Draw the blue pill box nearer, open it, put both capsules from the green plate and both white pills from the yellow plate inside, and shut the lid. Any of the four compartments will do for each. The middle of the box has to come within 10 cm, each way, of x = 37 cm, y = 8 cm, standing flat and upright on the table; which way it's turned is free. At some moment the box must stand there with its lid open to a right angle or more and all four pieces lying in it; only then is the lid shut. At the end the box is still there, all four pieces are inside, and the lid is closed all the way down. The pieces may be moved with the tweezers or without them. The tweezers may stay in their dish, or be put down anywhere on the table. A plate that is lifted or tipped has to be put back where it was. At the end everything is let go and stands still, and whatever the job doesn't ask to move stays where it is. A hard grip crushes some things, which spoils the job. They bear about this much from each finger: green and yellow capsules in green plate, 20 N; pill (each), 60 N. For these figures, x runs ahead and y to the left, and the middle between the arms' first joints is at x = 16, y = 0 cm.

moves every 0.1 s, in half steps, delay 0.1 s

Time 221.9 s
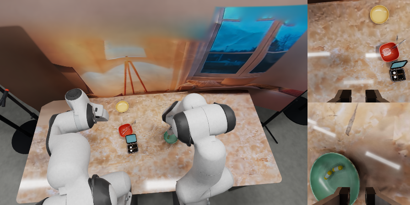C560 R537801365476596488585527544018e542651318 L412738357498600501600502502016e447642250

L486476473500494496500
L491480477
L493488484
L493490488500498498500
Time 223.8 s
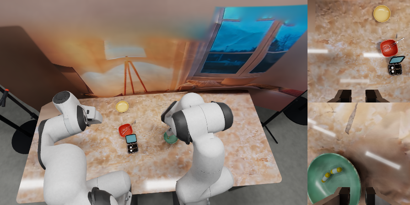C560 R536803365476596488585527544018e541653320 L407731349501600502600499507016e450645242

R496516500
R496518500
R496514502
R498514500
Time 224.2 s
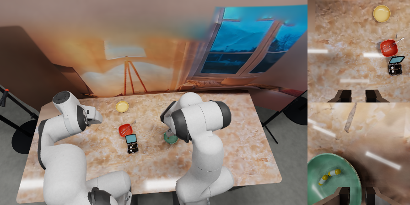C560 R535806365476596488585527544018e541654322 L407731349501600502600499507016e450645242

R498508500
R500506502
R500502502500498500482
R500502502500498500482
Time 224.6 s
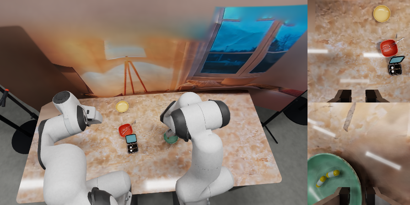C560 R535807364476596488585527544018e541655324 L407731349501600502600499507016e450645242

R500502500500500500493
R502502500500500500493
R502502500500500500493
hold
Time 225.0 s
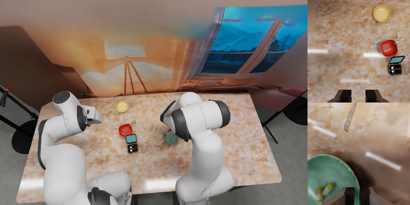C560 R535807365476596488585527545007e541655324 L407731349501600502600499507016e450645242

hold
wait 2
R500492500498500504493
R500480500496500508493
R498460498493500514493
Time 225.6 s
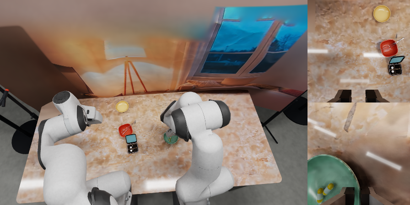C560 R535807365475596488585528545007e541655324 L407731349501600502600499507016e450645242

R498444498493500516494
R490434493493502514495
R486430491493504510500
R471430482496506506500
